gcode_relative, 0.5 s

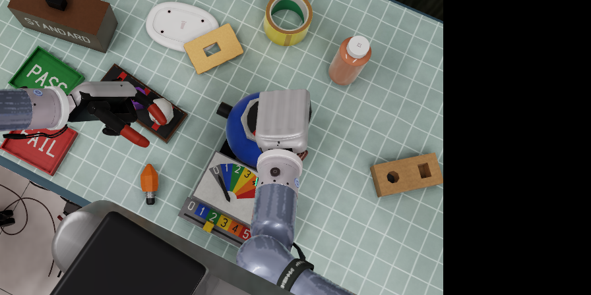R 472 0 245, 4 19 -98, 90 42 12, 37, tips -13 68 146, -28 119 145, -27 76 81, -46 83 80, -63 89 75. L 368 162 296, 9 -100 -1, 70 7 -71, 63, tips 14 51 146, 28 130 144, 26 80 79, 43 81 74, 61 89 69. Camera 230 -36 1109, 19 10 -98, 47 -88 0

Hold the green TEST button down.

T1 G91 G1 X3.7 Y6.7 Z19.4 A5.0 B-3.4 C-0.6 S25.2
T1 M100 (thumb) 0.3 4.0 -1.5
T1 M100 (index) 0.1 -5.9 -2.1
T2 G91 G1 X0.0 Y0.0 Z0.0 A0.0 B0.0 C0.0 S68.9
